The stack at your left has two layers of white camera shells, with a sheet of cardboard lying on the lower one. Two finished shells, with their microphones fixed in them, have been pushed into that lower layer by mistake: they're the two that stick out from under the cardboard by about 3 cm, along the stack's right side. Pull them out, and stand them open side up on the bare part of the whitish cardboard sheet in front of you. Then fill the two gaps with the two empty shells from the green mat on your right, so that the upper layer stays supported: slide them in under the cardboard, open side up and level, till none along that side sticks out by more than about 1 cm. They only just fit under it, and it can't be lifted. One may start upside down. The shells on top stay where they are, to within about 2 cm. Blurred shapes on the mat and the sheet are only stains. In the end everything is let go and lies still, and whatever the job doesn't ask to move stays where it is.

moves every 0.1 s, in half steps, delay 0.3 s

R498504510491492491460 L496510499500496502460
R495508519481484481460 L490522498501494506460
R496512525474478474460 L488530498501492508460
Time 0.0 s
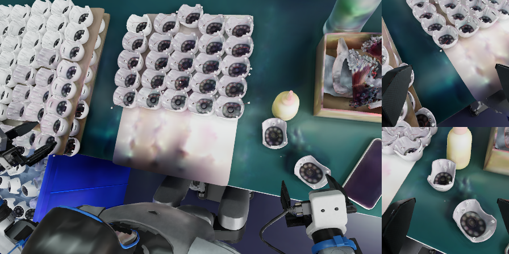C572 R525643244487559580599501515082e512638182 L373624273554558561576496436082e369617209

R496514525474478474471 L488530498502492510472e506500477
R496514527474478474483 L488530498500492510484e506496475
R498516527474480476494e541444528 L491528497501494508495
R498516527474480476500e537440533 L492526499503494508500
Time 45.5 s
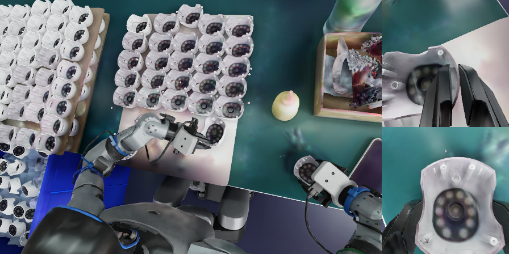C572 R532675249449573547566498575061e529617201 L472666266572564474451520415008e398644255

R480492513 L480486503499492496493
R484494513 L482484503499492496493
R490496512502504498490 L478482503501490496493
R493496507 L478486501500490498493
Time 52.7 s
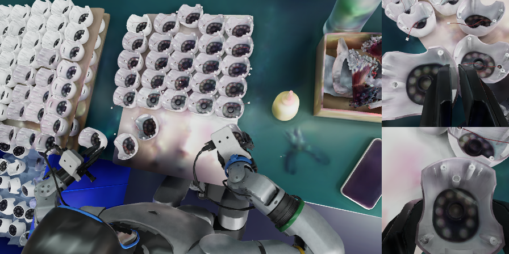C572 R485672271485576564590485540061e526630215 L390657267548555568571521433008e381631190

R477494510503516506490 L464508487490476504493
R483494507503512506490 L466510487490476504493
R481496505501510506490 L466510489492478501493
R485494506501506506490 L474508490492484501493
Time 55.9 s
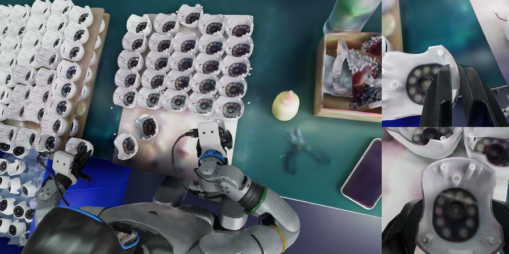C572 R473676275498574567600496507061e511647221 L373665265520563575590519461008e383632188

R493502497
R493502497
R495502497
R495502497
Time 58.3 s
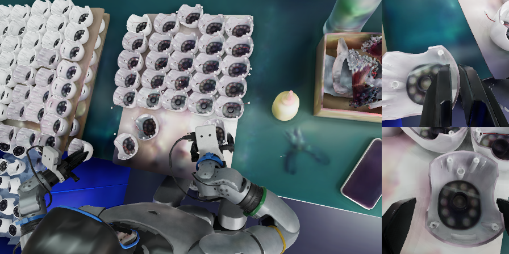C572 R472674272496575566600497509081e512647220 L370666264544564563587486453008e376629196

R521470507513488528500 L483492505
R528472512517486532500 L483494505503500504493
R527468520521486533500 L481498505503500506493
R530466522520488527500 L483502505504500510493
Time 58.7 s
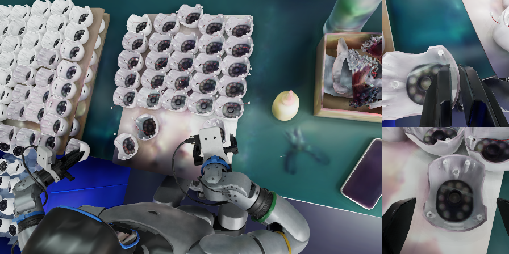C572 R474670270488574566599504514081e516643217 L367666264547563562587481454008e375629199

R534468523517492520500 L484504502504500510493
R538472520514498510500 L490506504504500514493
R539474516511500504500 L490508504506500515493
R541476514508504497500 L495510505507500519493
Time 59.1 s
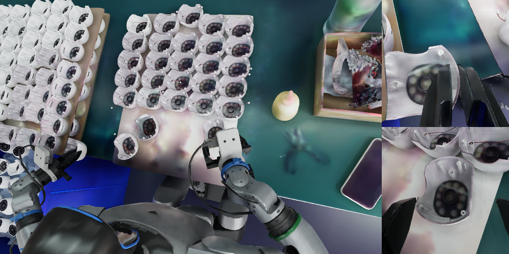C572 R478668270468566568595523523081e523637207 L364666265545564562587484453008e374629200

R542478512505508491500 L496512503507500521493
R540480508502510488500 L498514502508500523493
R537482506500510484500 L498516502507500521493
R527484506500508486500e504492501 L498512502504500516493
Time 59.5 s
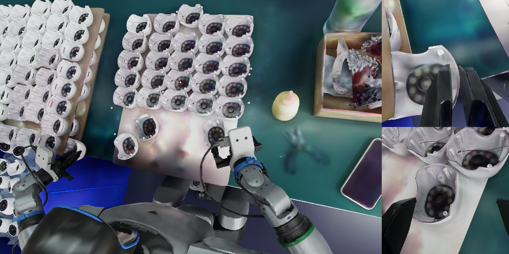C572 R483666271465563569594524525081e525632203 L363667265538566564588494453008e375629199

R525486504500508486500e502496502 L496508499504498510493
R527486504501510484500 L493506495501496506493
R531486503501510482500 L491506493501496506493
R523488506502508488500 L493504495
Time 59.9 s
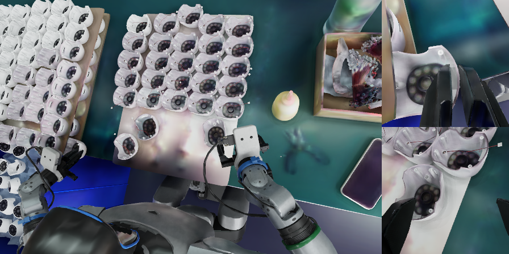C572 R488665271473567569596518520081e526629203 L363669265531568567588506454008e376631197

R519488507502506490500 L492502501500492502493
R517488507502506490500 L491502507500486500493
R519488505502506490500 L489502510500482498493
R515488506503504491500 L493502507502486498493
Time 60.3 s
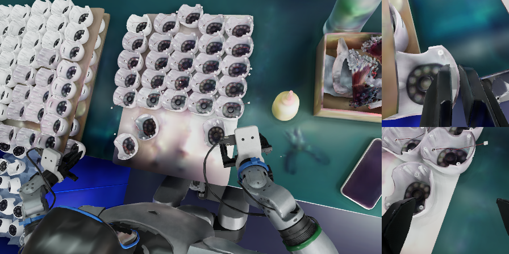C572 R491664270480570569598512516081e527628204 L361670265527569568589509455008e377631196

R515488508503504493500 L493500507502488498493
R515488508503504493500 L493500507502488498493
R517490507503506491500 L493500507499488496493
R517488507503506491500 L495500509499490496493
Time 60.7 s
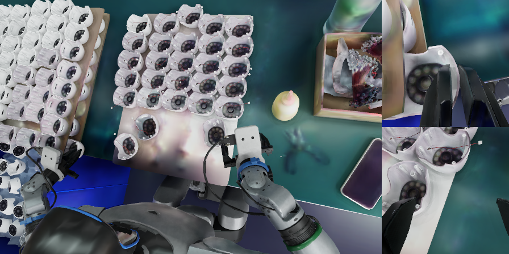C572 R492664270483571568598509515081e527628204 L360670266521569569592510462008e377631196

R515488508503504491500 L495500507499490496493
R513490506503504493500 L495500507502492498493
R515490506503504491500 L495500505502494498493
R517490505503504491500 L495500505
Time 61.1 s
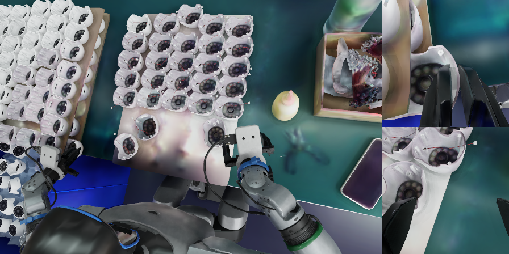C572 R493663270486572568599507513081e527627205 L359670267517569570594510467008e377632197

R517490505502506490500 L495500505
R517490507502506490500 L495500505500496498493
R517490505502506490500 L495500505
R519490505500506490500 L495500505500496498493
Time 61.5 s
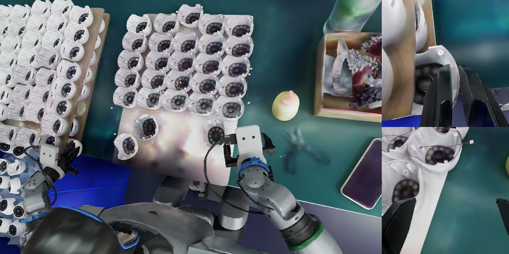C572 R495663270489573567599504512081e528626205 L358670268515569571595510470008e377632197

R519490505500506490500 L495500505
R517490505503504491500 L495500505
R515492506503504495500 L496500503
R511490508503504495500
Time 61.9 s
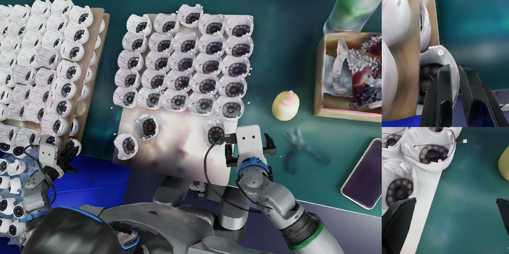C572 R496663269493574567600500510081e528625206 L357670269514569571595510471008e377632198

R512488510505504495500
R511490508505502495500
R511492506504502497500
R509490509506502497500
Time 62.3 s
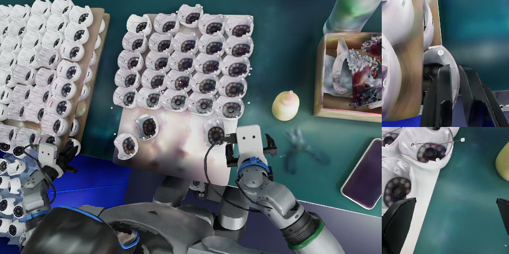C572 R497662269495575566600499509081e528625206 L356670269514569571595510472008e376632198

R507494507
R505496505
hold
hold
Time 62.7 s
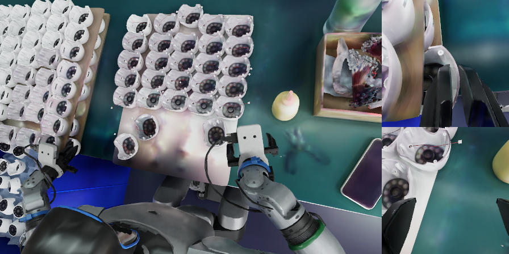C572 R497662270496574567600497509081e528624206 L356670269514569571595510472008e376632198

hold
L500500500500498500514
L500500500500498500507
hold
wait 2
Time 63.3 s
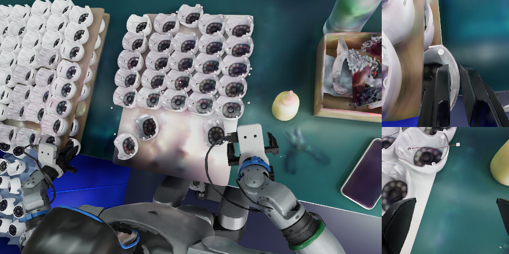C572 R498661270497574567600497508081e528624206 L356670269514569571596509472013e376632198

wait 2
L502486500500496502500
L504474499501492504500
L506464501504480514500
L509464503505470521500
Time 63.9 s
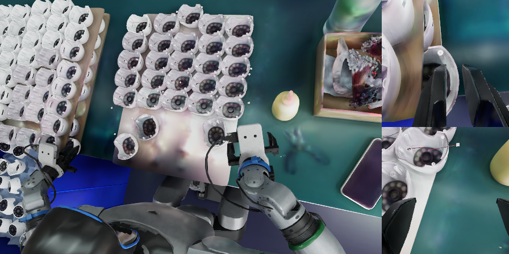C572 R498661270497574567600497508081e528624206 L356670269514569571596509473015e377632198

L518476499506464525500
L524490496504464528500
L523510494504464528500
L521526493502464528500
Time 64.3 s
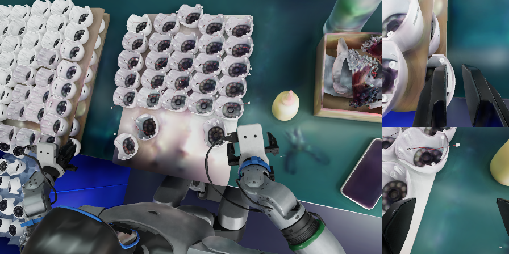C572 R498661270497574567600497508081e528624206 L357665269502568574597516483015e378632195

L511536494499476518500
L499538496496490511500
L482526501497498505500
L472512502
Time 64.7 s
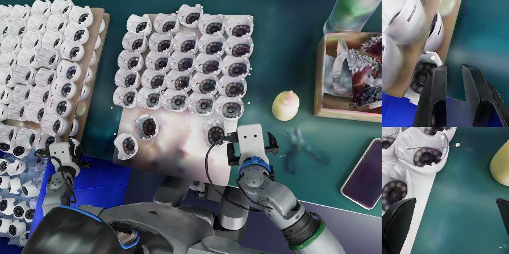C572 R498661270497574567600497508081e528624206 L362666269472562573594532509015e384640194

L466504505
L463498508
L461498508
L461498508
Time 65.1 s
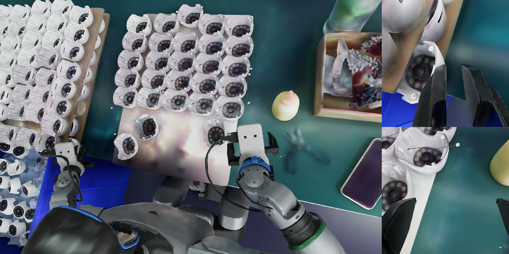C572 R498661270497574567600497508081e528624206 L360670268469563571593534511015e385641194

L470498505
L480498503
L490496502
L492496501
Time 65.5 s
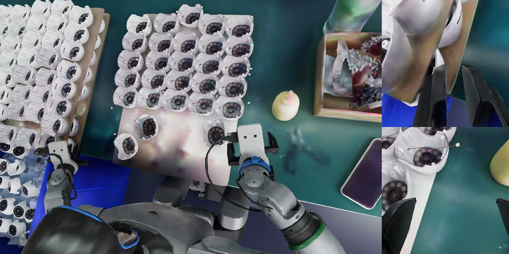C572 R498661270497574567600497508081e528624206 L354670270469563571594534511015e383640196

L518470499499504504500
L542446497499504504500
L565442512496516499500
L568452524491526493500
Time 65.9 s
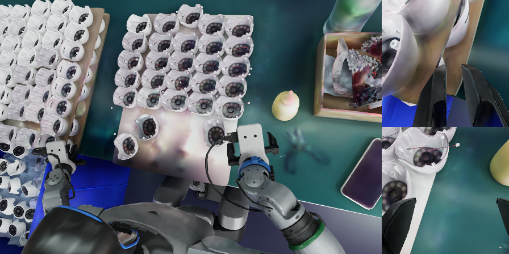C572 R498661270497574567600497508081e528624206 L352669270469563571593534511015e382640197

L550470523491524493500
L550478525488526490500
L556478532486532488500e462468544
L542484524489524492500e471468533
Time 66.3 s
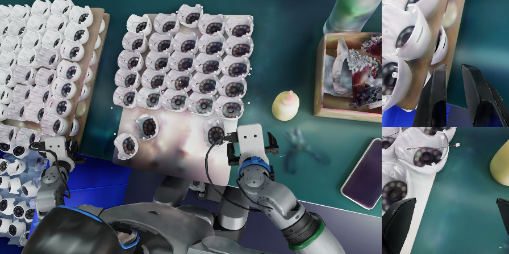C572 R498661270497574567600497508081e528624206 L362660273477564573594533501015e379638199

L542488522488522488500
L549482529488526486500
L537484527491522491500
L538486522490522489500
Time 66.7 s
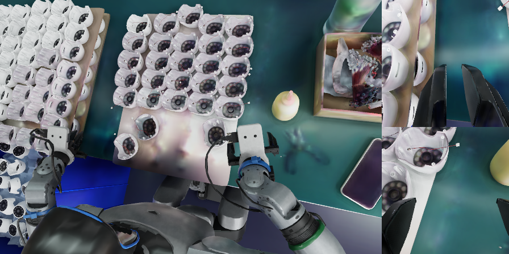C572 R498661270497574567600497508081e528624206 L371656278493570571595527482015e373633206

L549484529488528488500
L540486526490524489500
L542490522490524489500e491460536
L553486526490528487500e492456540
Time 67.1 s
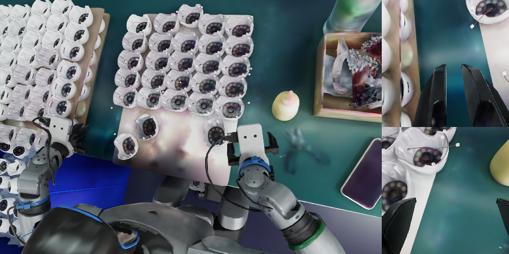C572 R498661270497574567600497508081e528624206 L379652283509573567592520466015e370628213

L544484523493524491500
L549488519494522489500
L561488517494528489500
L553488516497526492500
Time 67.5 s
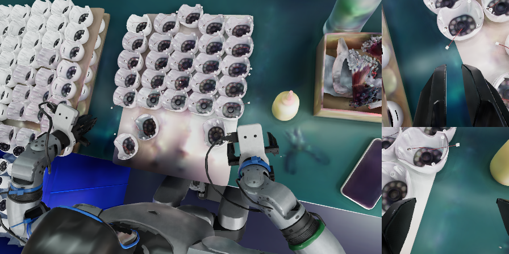C572 R498661270497574567600497508081e528624206 L388650288524576560585513449015e368621221

L554494510497524492500
L566496508497528492500
L564494506499526492500
L563500500499524492500
